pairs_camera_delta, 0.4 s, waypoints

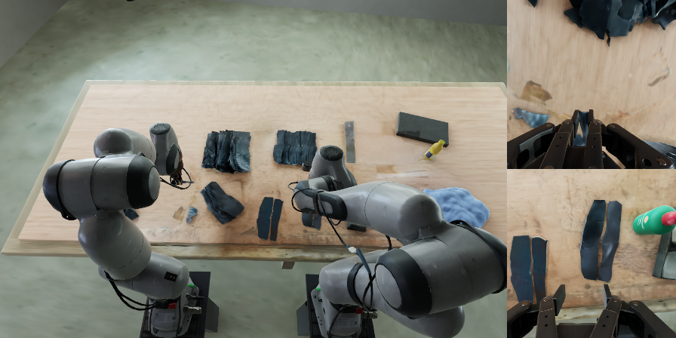R 231 140 1129, 1 54 84, 99 11 -8, 58. L -327 53 1257, -3 55 84, -9 -83 54, 18. Camera 1178, -1 -53 -85

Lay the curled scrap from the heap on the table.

R: grip=-1 | L: position x=+50 y=+4 z=+12 rotation rx=+4.1 ry=-8.0 rz=-20.6 grip=-18
